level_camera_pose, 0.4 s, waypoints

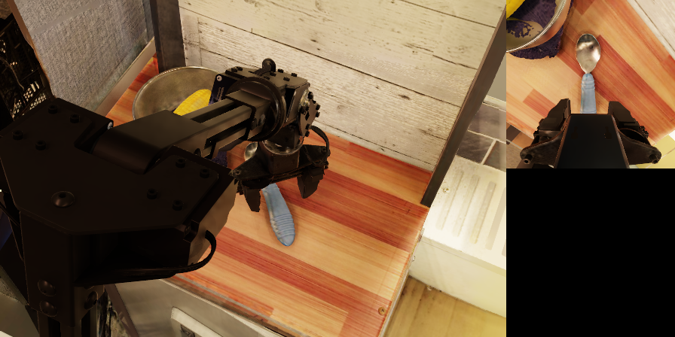R 28 571 343, 1 100 3, 96 -2 29, 47. Camera 615, 0 84 54, 100 0 0
R507643336501600503596498529047

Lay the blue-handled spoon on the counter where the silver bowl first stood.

R507650335501600503596498529047
